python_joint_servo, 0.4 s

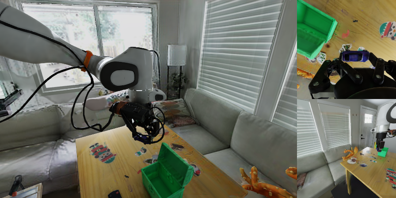R joints 9 -2 -13 -120 0 118 -31, 534 -42 112, -1 -1 -100, -46 89 0, 76. Camera 315 -482 480, 46 81 -37, 86 -50 -2
arm.servo_j([0.155, -0.041, -0.231, -2.091, -0.004, 2.054, -0.546])
arm.gripper.move(0.076)

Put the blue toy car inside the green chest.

arm.servo_j([0.046, -0.136, -0.337, -2.115, -0.032, 2.001, -0.388])
arm.gripper.move(0.036)
